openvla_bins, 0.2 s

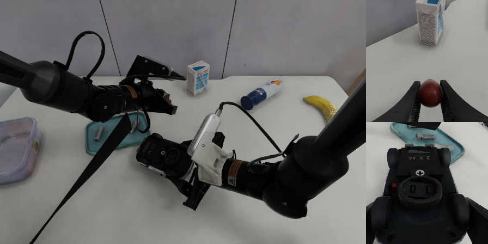R -6 89 450, -73 -5 68, 43 -81 40, 80. L -57 -71 537, 44 -16 88, 84 41 -35, 19. Camera 465, 1 -66 -75

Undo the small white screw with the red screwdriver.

128 128 128 128 128 128 98 128 127 128 119 123 132 41
